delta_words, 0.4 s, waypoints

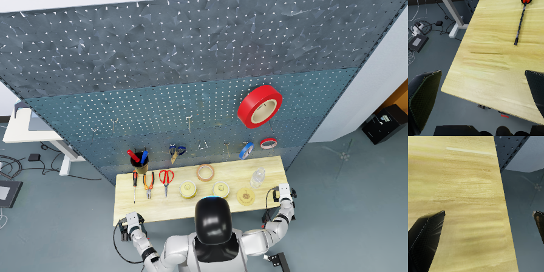R 403 1267 401, 18 61 77, 96 -27 -1, 82. L -409 1249 257, -54 51 67, 84 34 41, 82. Camera 1321, -2 86 51, 100 2 0

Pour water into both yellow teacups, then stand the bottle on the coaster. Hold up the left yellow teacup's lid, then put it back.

R left 35 up 8 near 22 tipaway 6 tipleft 4 L right 23 up 34 away 11 cw 5 tipright 3
